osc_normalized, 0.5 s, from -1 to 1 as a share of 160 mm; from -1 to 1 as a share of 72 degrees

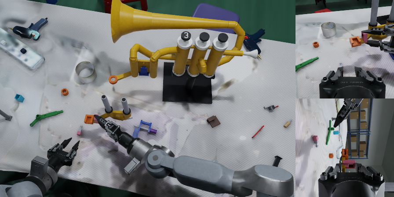R 383 319 125, 42 90 -9, 7 6 100, 35. L 289 385 99, 78 -7 -63, -12 -99 -4, 32. Camera 95 58 1046, 41 9 -91, 21 -98 0

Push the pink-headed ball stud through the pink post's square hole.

[0.000, 0.000, 0.000, 0.000, 0.000, 0.000, 1.00, -0.055, 0.046, -0.180, -0.019, -0.026, 0.085, 0.41]
